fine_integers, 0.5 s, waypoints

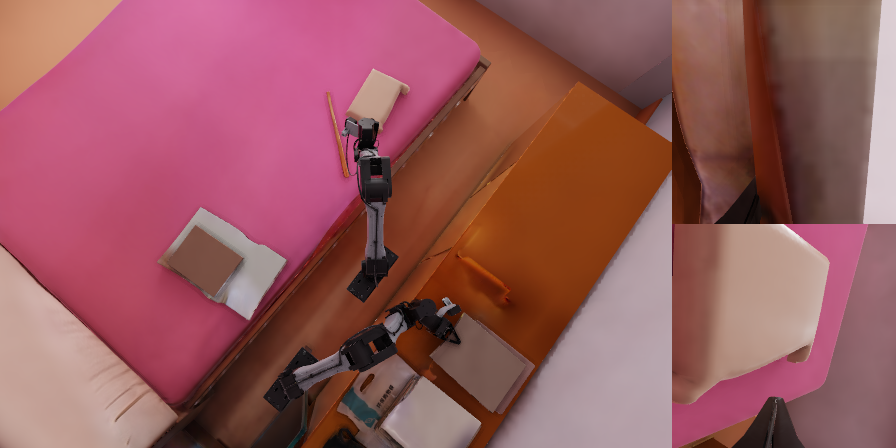R 370 -720 315, 35 -78 -52, 22 -47 86, 0. L -362 -222 383, -100 0 -8, -8 -2 100, 21. Camera 56 -87 1728, 12 -15 -98, -79 -62 0
36983,-72019,31465,20747,4604,2471,0,-36230,-22155,38322,12833,-12546,-11859,2145

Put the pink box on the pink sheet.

36951,-72000,31421,20734,4672,2479,0,-35401,-22686,44125,13113,-11936,-12551,0
